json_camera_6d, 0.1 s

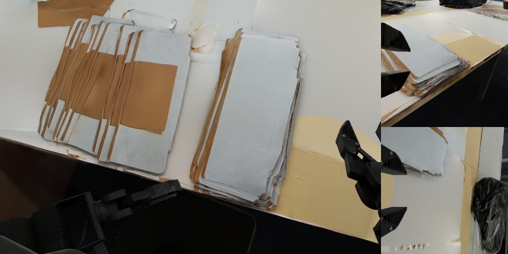R 325 3 479, 18 -64 75, 98 5 -18, 53. L -39 142 592, 84 -20 50, -34 52 78, 33. Camera 719, -16 -23 -96
{"right": {"position": [0.325, 0.003, 0.479], "rotation": [-0.078, -0.767, -0.637, 0.981, 0.053, -0.185], "gripper": 0.053}, "left": {"position": [-0.039, 0.142, 0.592], "rotation": [0.414, 0.831, -0.371, -0.343, 0.520, 0.782], "gripper": 0.033}}

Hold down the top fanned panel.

{"done": true}
